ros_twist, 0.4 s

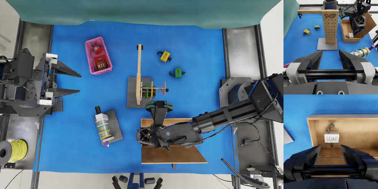R -163 -73 71, 0 4 -100, 4 -100 -4, 52. L 0 196 250, -1 -90 -44, -100 0 0, 42. Camera -132 -15 771, 19 0 -98, 2 -100 1

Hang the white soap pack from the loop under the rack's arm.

right_twist: {linear: {x: 0.004, y: -0.006, z: -0.035}, angular: {x: -0.01, y: -0.05, z: -0.01}}
right_gripper: {position: 0.052}
left_twist: {linear: {x: 0.000, y: 0.000, z: 0.000}, angular: {x: 0.00, y: 0.00, z: 0.00}}
left_gripper: {position: 0.042}
